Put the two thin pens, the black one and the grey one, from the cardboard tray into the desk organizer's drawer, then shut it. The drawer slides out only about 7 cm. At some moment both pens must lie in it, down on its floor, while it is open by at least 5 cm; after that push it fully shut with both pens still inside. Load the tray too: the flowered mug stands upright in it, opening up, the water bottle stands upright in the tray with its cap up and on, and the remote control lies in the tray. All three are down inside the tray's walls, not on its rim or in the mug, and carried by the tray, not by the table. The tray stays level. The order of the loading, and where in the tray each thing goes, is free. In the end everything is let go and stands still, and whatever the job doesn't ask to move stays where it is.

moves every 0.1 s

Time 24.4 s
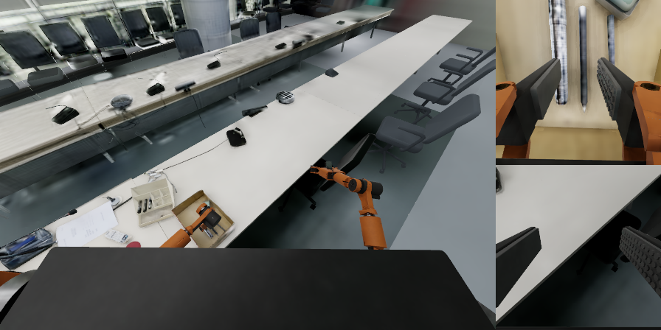C552 R602690392499565576600503498073e607649253 L446752327490599510569500572037e422651251 E500552

L499504501e485500509
L497503501
hold
hold
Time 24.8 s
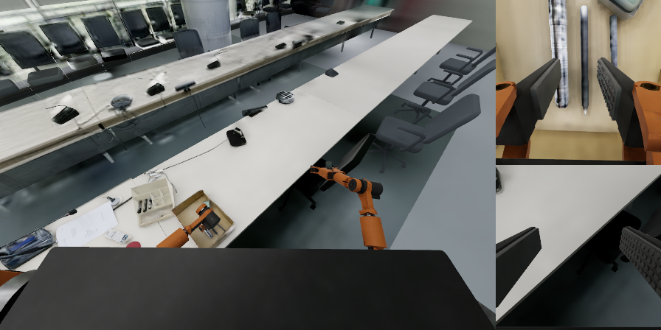C552 R602690392499565576600503498073e607649253 L445753327490599510569500572037e419651253 E500552

hold
hold
L503504502497499496491
L505509502493499492491
L505509503493499492486
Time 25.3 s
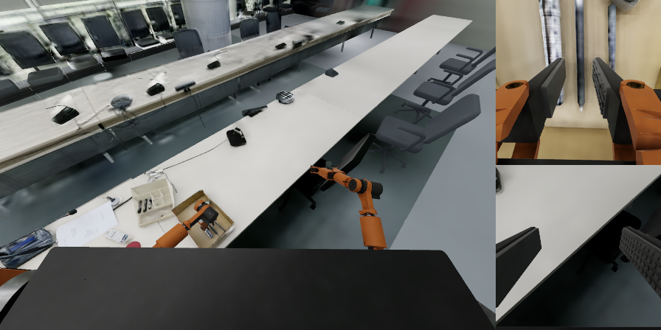C552 R602690392499565576600503498073e607649253 L447756327497600504569499573026e418650257 E500552

L503508504495499494493
L502509502497499497500e492496515
L501511501e493497512
L499509501
